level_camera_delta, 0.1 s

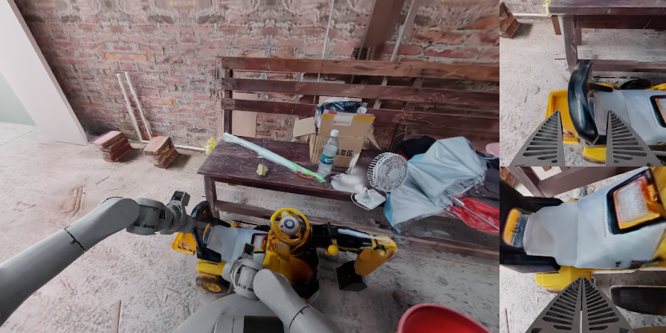R -71 827 409, -23 85 48, 92 34 -17, 0. L -224 675 520, 11 82 56, 98 0 -19, 81. Base. Camera 1059, 0 60 80, 100 0 0

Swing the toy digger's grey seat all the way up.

R503500503501500500500 L501500501500500500501 B500500500
